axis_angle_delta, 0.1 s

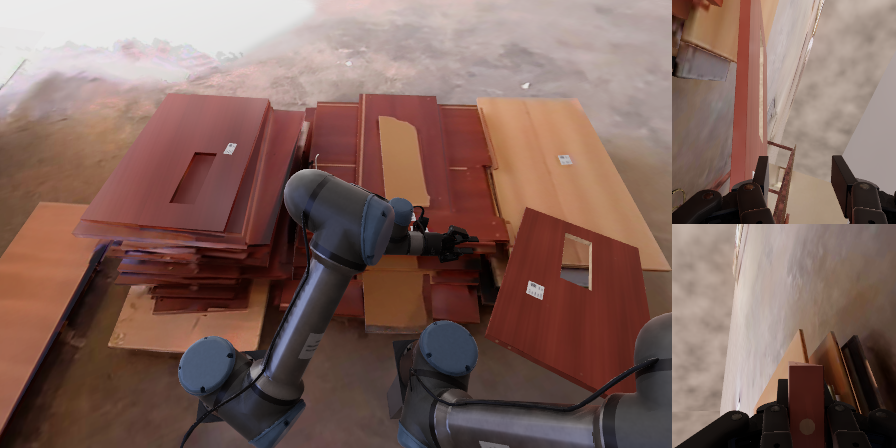R -124 -741 262, 53 -80 -28, -29 13 -95, 19. L 363 -467 228, -3 -99 -13, 28 -13 95, 45. Camera -198 -14 1201, 57 -2 -82, -6 -100 -2

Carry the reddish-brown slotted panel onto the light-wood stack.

right position: 0.4 -0.2 0.2; rotation: -0.82 0.51 -0.26 0.6; gripper: 0.0
left position: -0.2 1.1 0.7; rotation: 0.67 0.74 0.08 1.0; gripper: 4.4
